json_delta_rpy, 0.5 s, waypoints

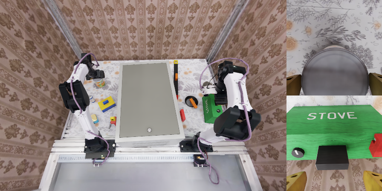R 253 -433 187, -3 -30 -95, 99 -13 1, 66. L 494 390 95, 37 4 -93, 14 -99 1, 76. Camera -108 3 845, 50 3 -87, 0 -100 -3

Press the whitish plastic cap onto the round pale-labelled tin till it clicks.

{"right": {"rotation": {"roll": 0.0, "pitch": 0.1, "yaw": 0.0}}, "left": {"position": {"x": 3.1, "y": 1.0, "z": -4.2}, "rotation": {"roll": 0.5, "pitch": -0.6, "yaw": -0.1}, "grip": 0.71}}
